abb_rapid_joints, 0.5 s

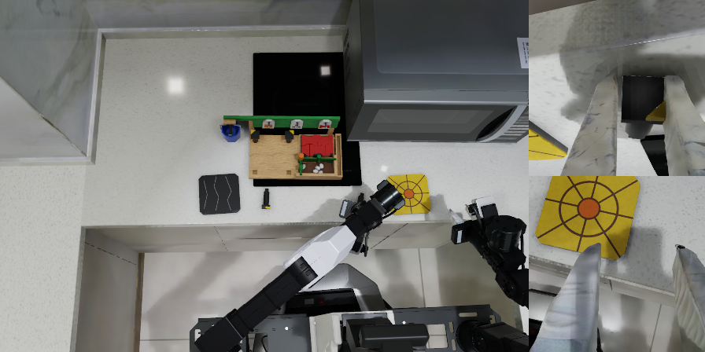R joints 10 81 -29 -12 1 -1, 302 -266 165, 76 16 -63, 20 -98 0, 40. L joints -52 149 -121 47 6 145, 342 -46 10, 28 -9 -96, 30 95 -1, 24. Camera 59 219 1336, 28 -1 -96, -3 -100 0
T_ROB_R: MoveAbsJ [10.0,81.3,-28.9,-12.3,1.0,-0.9], vmax, fine, tool0;
T_ROB_R: g_MoveTo 40.2;
T_ROB_L: MoveAbsJ [-52.4,149.0,-121.2,46.6,6.2,145.3], vmax, fine, tool0;
T_ROB_L: g_MoveTo 23.5;

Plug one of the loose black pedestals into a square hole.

T_ROB_R: g_MoveTo 40.7;
T_ROB_L: MoveAbsJ [-50.5,139.9,-110.8,40.2,8.4,127.2], vmax, fine, tool0;
T_ROB_L: g_MoveTo 0.0;
